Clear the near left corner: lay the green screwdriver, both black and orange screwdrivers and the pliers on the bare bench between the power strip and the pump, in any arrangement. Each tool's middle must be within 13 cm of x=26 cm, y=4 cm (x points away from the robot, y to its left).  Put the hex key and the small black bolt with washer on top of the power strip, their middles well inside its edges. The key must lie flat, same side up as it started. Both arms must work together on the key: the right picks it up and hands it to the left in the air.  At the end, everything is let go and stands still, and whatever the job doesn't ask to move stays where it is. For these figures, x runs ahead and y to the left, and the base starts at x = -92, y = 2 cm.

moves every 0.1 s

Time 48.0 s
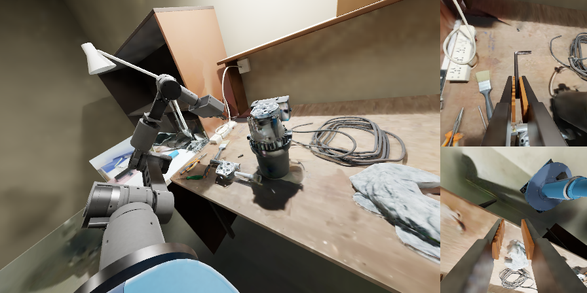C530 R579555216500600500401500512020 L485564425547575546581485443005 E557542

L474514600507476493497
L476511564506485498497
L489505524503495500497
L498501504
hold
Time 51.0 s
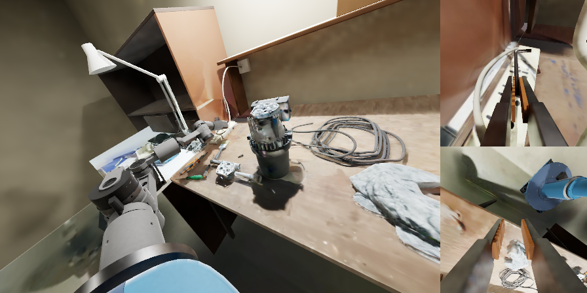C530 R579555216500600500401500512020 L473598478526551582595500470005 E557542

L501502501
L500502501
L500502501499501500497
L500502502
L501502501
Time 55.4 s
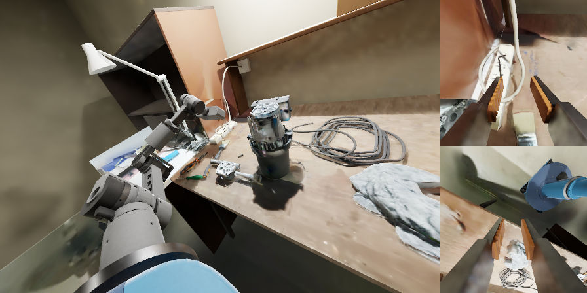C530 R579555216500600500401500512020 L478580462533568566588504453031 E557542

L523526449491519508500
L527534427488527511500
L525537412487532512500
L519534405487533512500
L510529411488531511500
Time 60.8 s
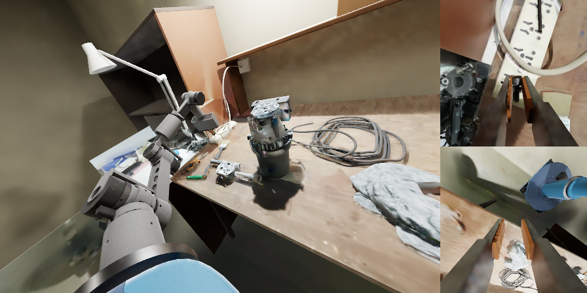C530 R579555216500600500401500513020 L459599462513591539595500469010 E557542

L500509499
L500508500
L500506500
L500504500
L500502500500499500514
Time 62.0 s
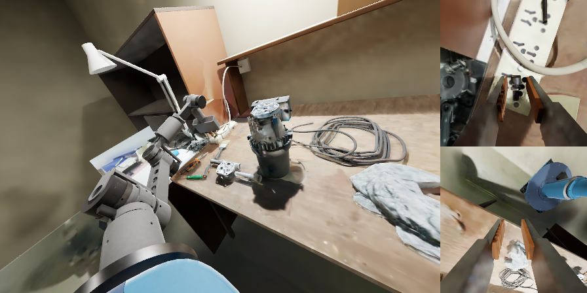C530 R579555216500600500401500513020 L459603461513591539595499470021 E557542

L500472500
L496464484498507501521
L490462468497515502521
L492478480498509501505
L497495496
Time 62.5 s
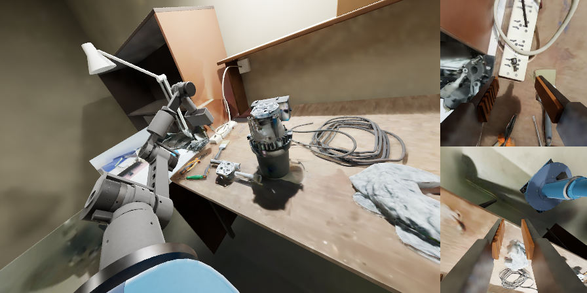C530 R579555216500600500401500512020 L455587453516593535591500458042 E557542

hold
hold
hold
L499500497500502500500
L495501490499506500500
L489502481498511501500
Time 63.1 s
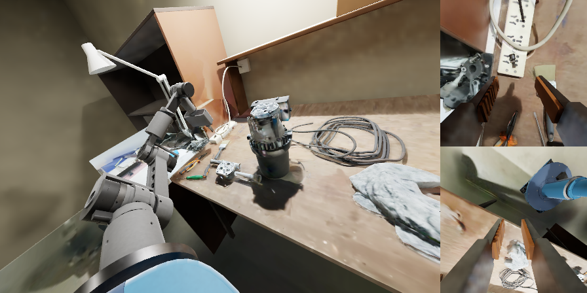C530 R579555216500600500401500513020 L454588450517593532588501452042 E557542

L484503472497517502500
L480505463496521502500
L478507454496525502500
L477509447497528502500
L476512441497530502500
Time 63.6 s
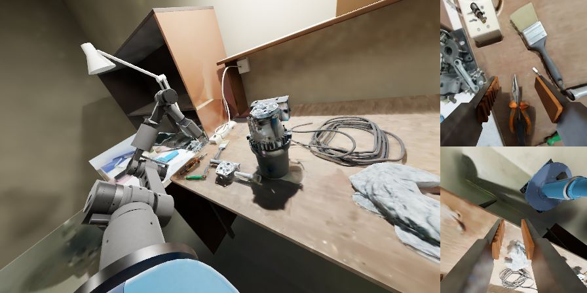C530 R579555216500600500401500512020 L444592426524596517556500417042 E557542

L476514438498532501500
L479515436499532500500
L482516437499531500500
L484516441499529500500
L487515447500525500500
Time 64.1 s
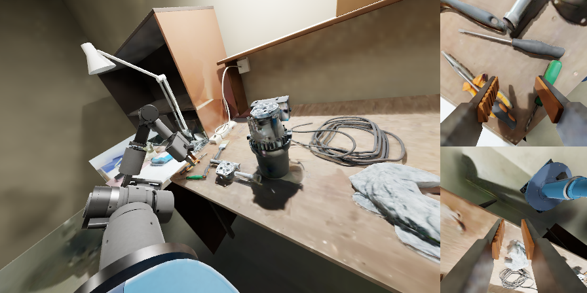C530 R579555216500600500401500512020 L435599396527596501505499400042 E557542

L491512456500521500500
L494509468500516500500
L497506481500509500500
L499502493
hold
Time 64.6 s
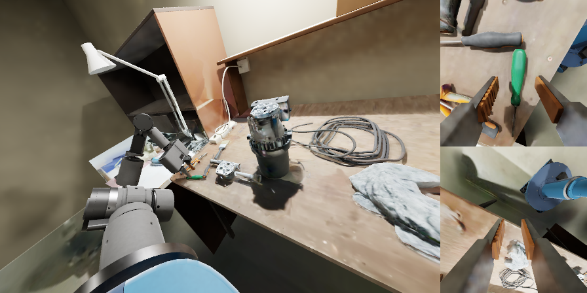C530 R579555216500600500401500512020 L432603382526596494481500402042 E557542

hold
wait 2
L500505498500502500500
L501509497500504500500
L501512498
L500514500
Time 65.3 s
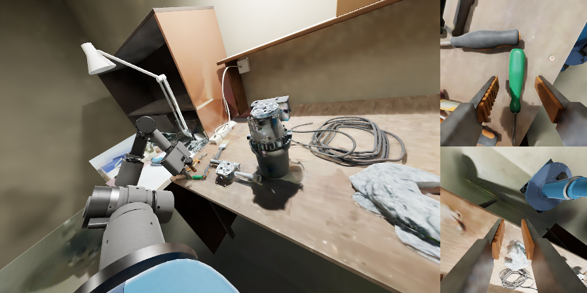C530 R579555216500600500401500512020 L432607381526596493477500403042 E557542

L500510500
L500507500
L500507500
L499506500
L499505500
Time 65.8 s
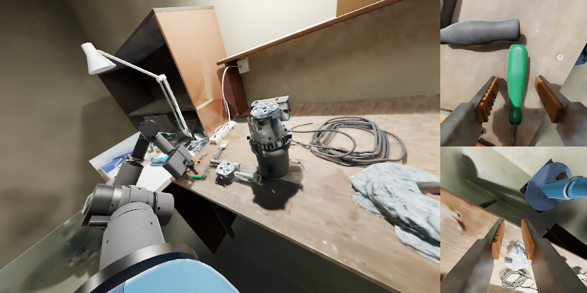C530 R579555216500600500401500512020 L432610381527596493477500403042 E557542

L500503500500500500460
L500501500500500500460
L500500500500500500482
L500500500500500500482
L500500500500500500482
L500486500
L500472500
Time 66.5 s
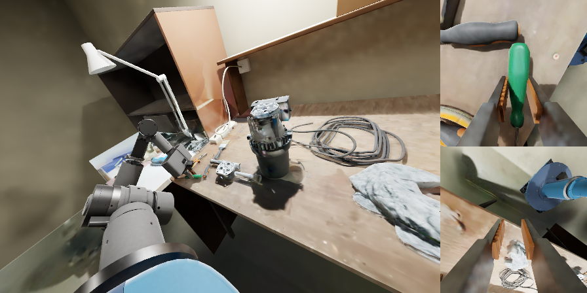C530 R579555216500600500401500512020 L432607381526596493477499403019 E557542

L512464513
L523462525
L526461529
L526460529
L527460529
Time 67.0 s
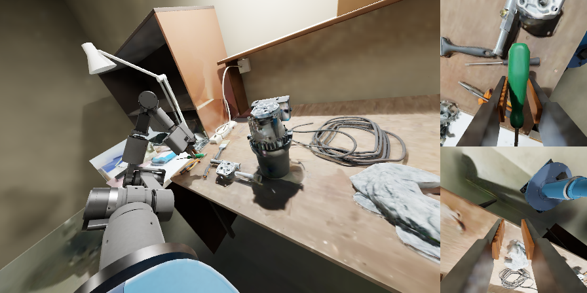C530 R579555216500600500401500512020 L442589393527596493477499403019 E557542

L527461529
L527461529
L527461528
L516477516
L506494504
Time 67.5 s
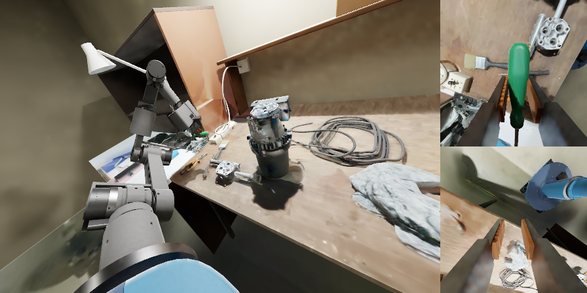C530 R579555216500600500401500512020 L454571406526596493476500403019 E557542

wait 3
B504501501
B509503501
B513504501
B516505501
B517506501
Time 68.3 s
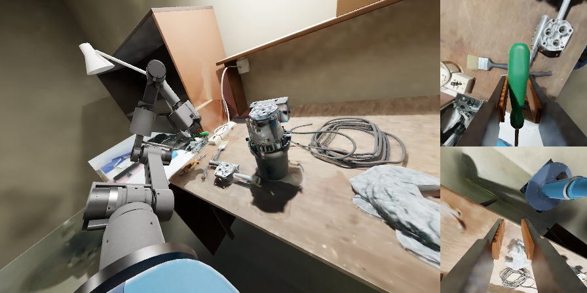C531 R581554211500600500401500513020 L457570401526596493476500403019 E557542

B517506501
B517507502
B517507502
B517507502
B517507502
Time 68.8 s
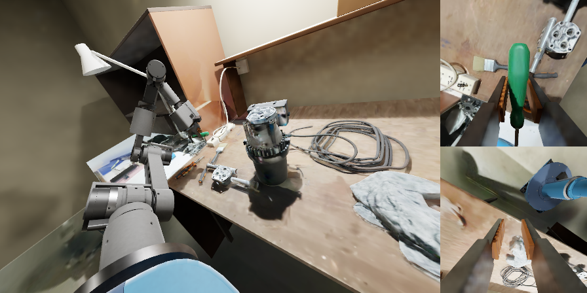C531 R576554211500600500401500514020 L454570402526596493475500403019 E557542

B517507501
B517507501
B516507501
B516507502
B516507502
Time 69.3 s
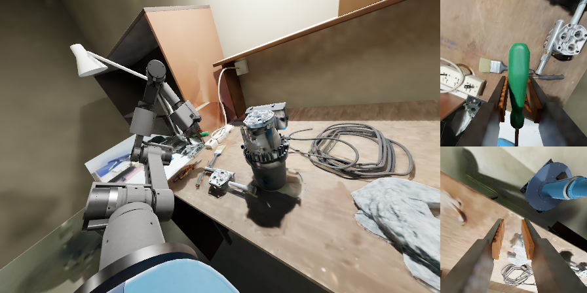C530 R578554214500600500401500513020 L455570405526596493476500403019 E557542

B517507502
B517507502
B517507501
B517507501
B517507501
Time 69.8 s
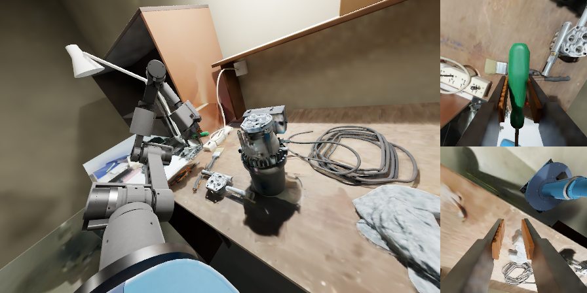C531 R574554214500600500401500512020 L448570402526596494477500403019 E557542

B517507502
B512505501
B507504501
hold
hold
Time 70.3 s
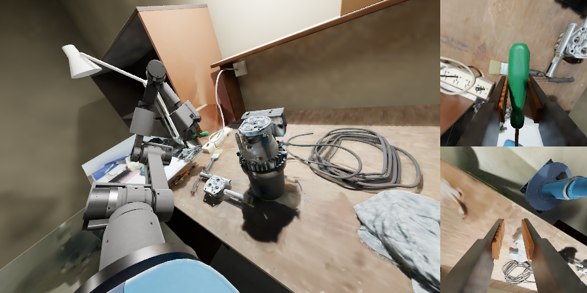C530 R573555213500600500401500514020 L451571404526596493475500403019 E557542

hold
L503501503500498500490
L511503511500492500490
L522507521499484501490
L533513529498477501490
L541519536498473501490
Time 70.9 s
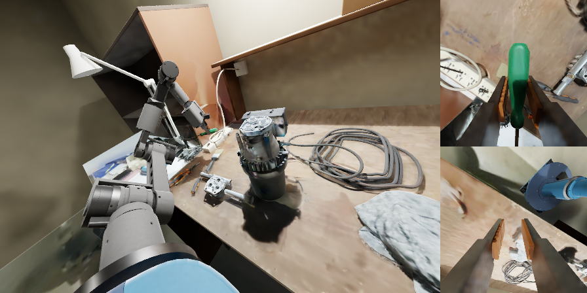C530 R573555213500600500401500514020 L460574412527596497499498400019 E557542

L544526540499471502490
L545533540500469502490
L544538538501470501490
L540540535502472501490
L534540529502475501490
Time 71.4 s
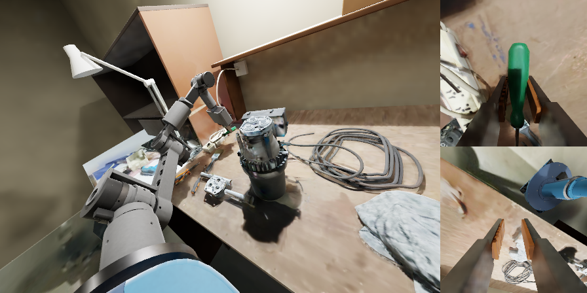C530 R573555213500600500401500514020 L485593435523596514557498418019 E557542

L527537523502480500490
L519529516502485500490
L511517508501492500490
L504506503
hold
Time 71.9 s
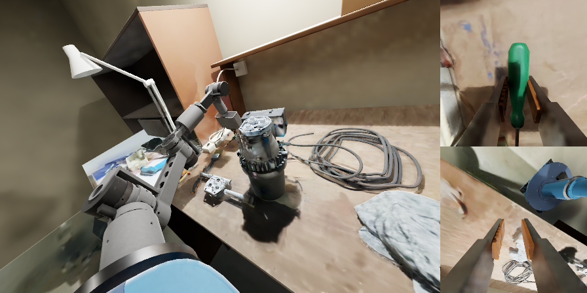C530 R573555213500600500401500514020 L492603441520596520572500430019 E557542

hold
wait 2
L501507500
L500513500
L500514500
L499509500
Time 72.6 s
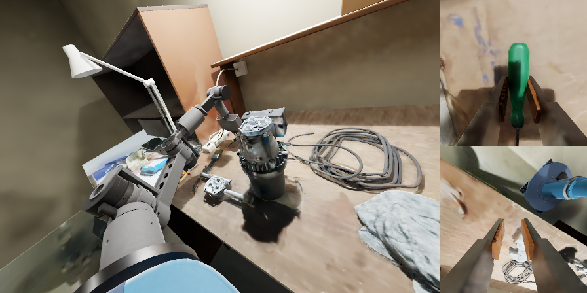C530 R573555213500600500401500514020 L492607441520596520571500430019 E557542

L499507500
L500508500
L500507500
L500504500
L500502500500500500514
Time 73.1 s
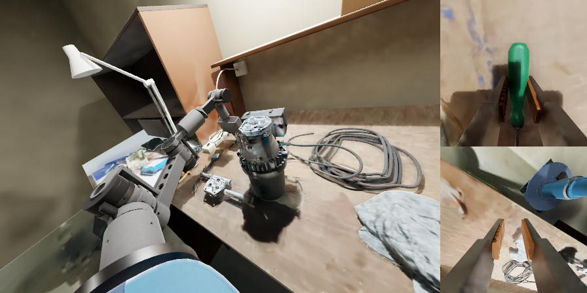C530 R573555213500600500401500514020 L492610441520596520571500430020 E557542

L500501500500500500511
L500500500500499500507
hold
hold
hold
L500486500
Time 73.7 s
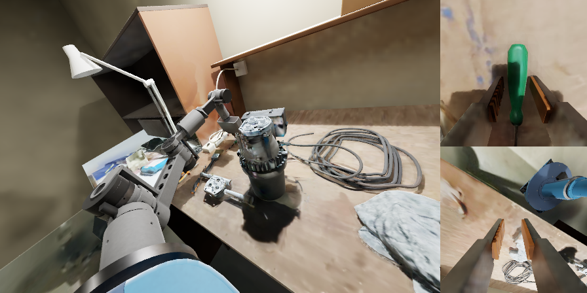C530 R573555213500600500401500514020 L492610441520596520572500431030 E557542

L500472500
L490464487500500500507
L479462473500500500507
L473462471
L474461471
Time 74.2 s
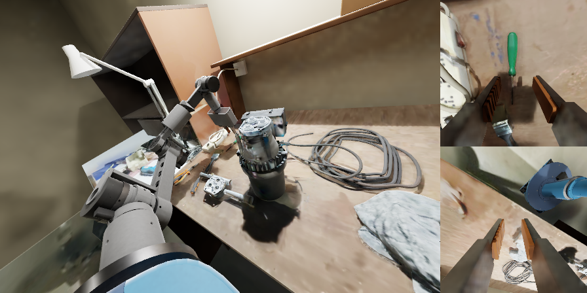C530 R573555213500600500401500514020 L484591430519596520572500431036 E557542

L474461471
L474461471
L485477483
L496494496
hold
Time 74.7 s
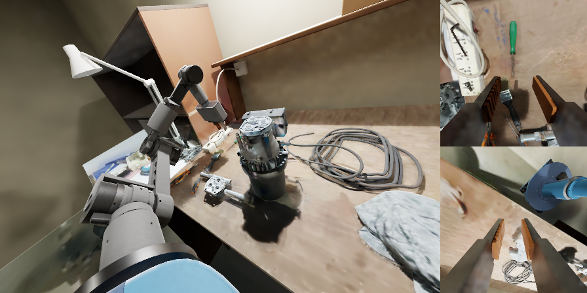C530 R573555213500600500401500514020 L476579421519596520572500431036 E557542

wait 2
L498502497499499500500
L490505487496496500500
L478510475492493500500
L468514464489490501500
L461518454487487502500
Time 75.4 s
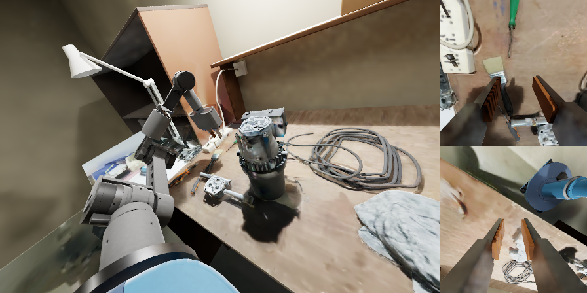C530 R573555213500600500401500514020 L466584409516598509581492442036 E557542

L456520447486485504500
L452521442486485506500
L451521440487486507500
L453521442489487508500
L458519447491488509500
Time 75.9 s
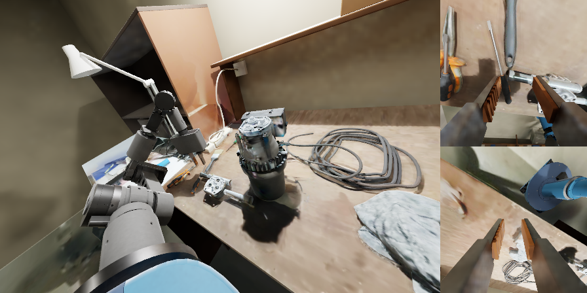C530 R573555213500600500401500514020 L441595378504599489595493469036 E557542

L465515455493490509500
L474511466495493507500
L485507480497496504500
L494503492
L499501498
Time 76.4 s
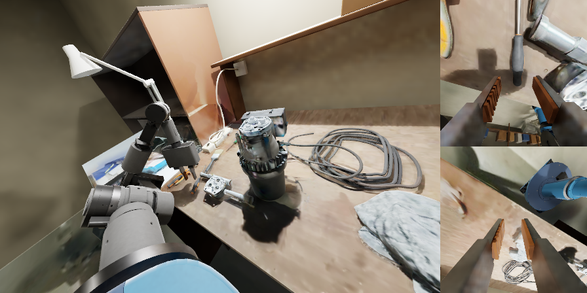C530 R573555213500600500401500514020 L432599366496598483597500478036 E557542

hold
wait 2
L501506499499500500507
L502511498497500500507
L501508499
L500509500
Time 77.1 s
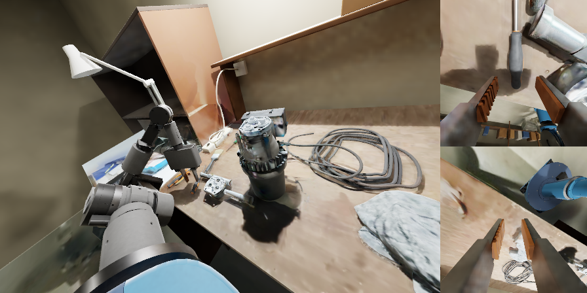C530 R573555213500600500401500514020 L432602365496598481597499477043 E557542

L500512500
L500514500
L499514500
L499512500
L500510500
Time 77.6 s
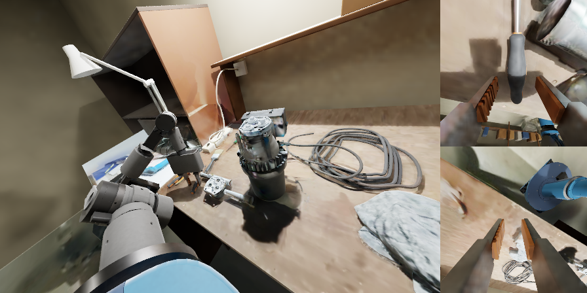C530 R573555213500600500401500514020 L432609365496598480597499478043 E557542

L500509500
L499506500
L499504500
L500502500500500501460
L500501500500500501460
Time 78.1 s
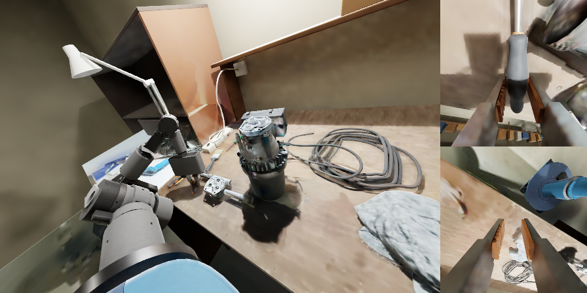C530 R573555213500600500401500514020 L432611365496598480598499478021 E557542

L500500500500500500480
L500500500500500500480
L500500500500500500480
L500486500
L500472500
L503465517500506499490
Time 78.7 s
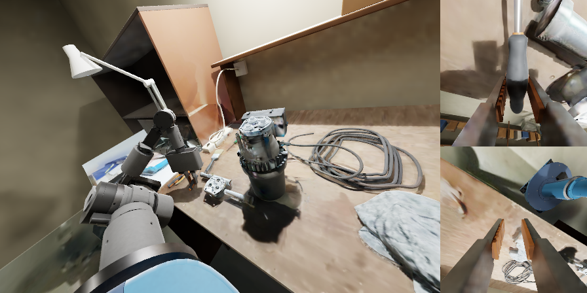C530 R573555213500600500401500514020 L432604367496598480597499476021 E557542

L505462534500511499490
L507461538500511500490
L507461538500512500490
L507461538501512499490
L507461538501511499490
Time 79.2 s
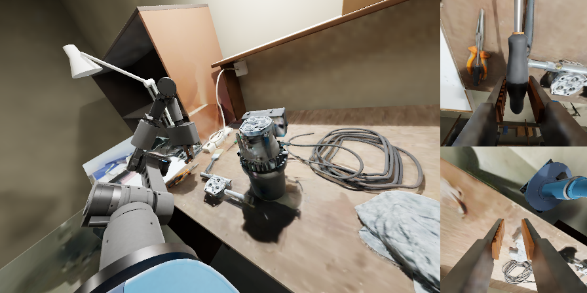C530 R573555213500600500401500514020 L435583386493598481589498455021 E557542

L507460538500511500490
L507460538500512500490
L505478521501506500490
L503494505
hold
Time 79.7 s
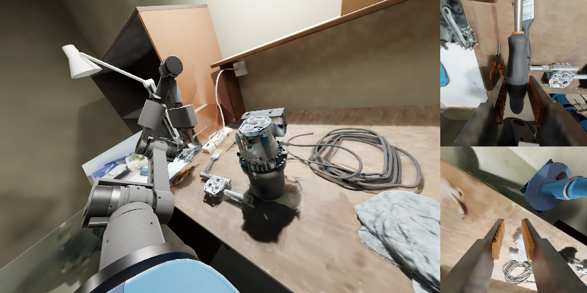C530 R573555213500600500401500514020 L437571398491598483583498444021 E557542

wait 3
L506502502
L524508508500503501490
L547518513500505501490
L565530514500506501490
L574542511500507501490
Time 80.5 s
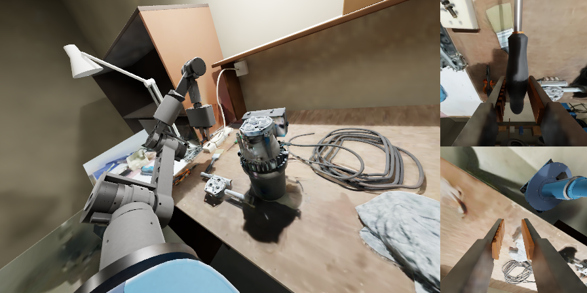C530 R573555213500600500401500514020 L459581404489598484579499439021 E557542

L574551505500508502490
L567553498500508501490
L552547494500506501490
L531531494500504501490
L512513497
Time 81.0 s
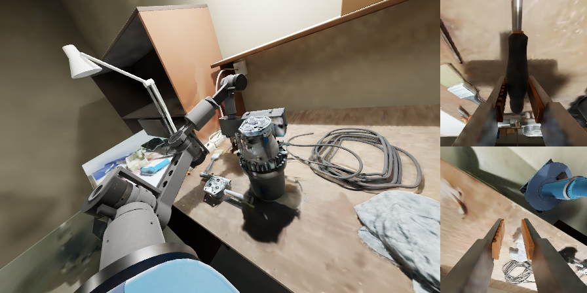C530 R573555213500600500401500514020 L485602402485598485572500430021 E557542

L502503500
hold
hold
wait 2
L500506500
L500512500
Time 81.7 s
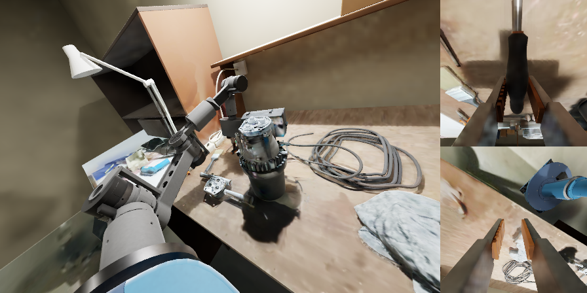C530 R573555213500600500401500514020 L486604403486598486572500430021 E557542

L499514500
L499514500
L499508500
L500506500
L500508500
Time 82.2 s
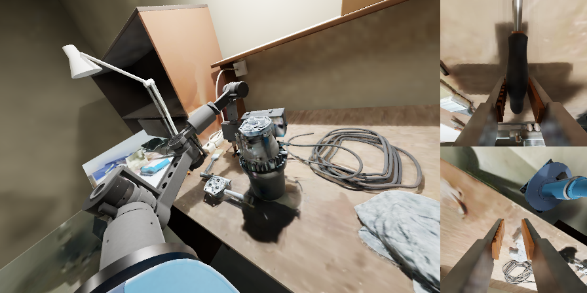C530 R573555213500600500401500514020 L486609403486598486572500430021 E557542

L500506500
L499504500
L500502500500499500514
L500501500500499500511
L500500499500500500507
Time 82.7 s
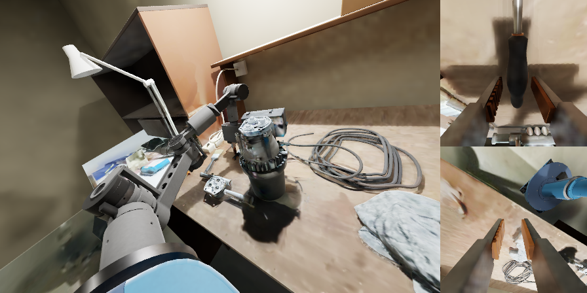C530 R573555213500600500401500514020 L486611403486598486572500431033 E557542

hold
hold
hold
hold
L500486500
L500472501
